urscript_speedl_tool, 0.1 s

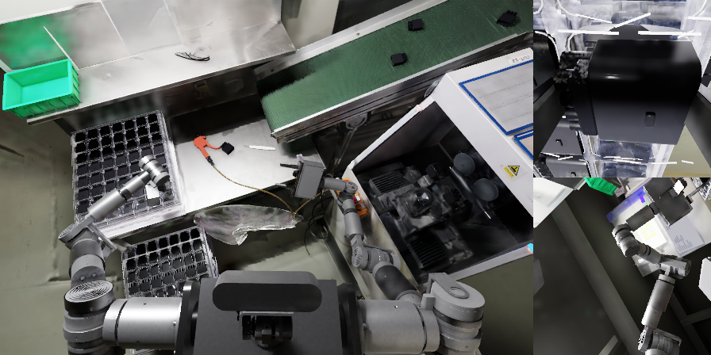R 39 1040 518, -97 -21 9, -22 77 -61, 80. L -518 1169 483, -28 96 -4, 32 6 -95, 53. Camera 1275, -2 90 44, 100 2 0

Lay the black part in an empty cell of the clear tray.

speedl(in_tool([0.000, 0.000, 0.000, 0.00, 0.00, 0.00]), a=5) # right
rq_move(0) # right
speedl(in_tool([0.005, 0.001, 0.008, 0.01, -0.02, -0.11]), a=5) # left
rq_move(216) # left
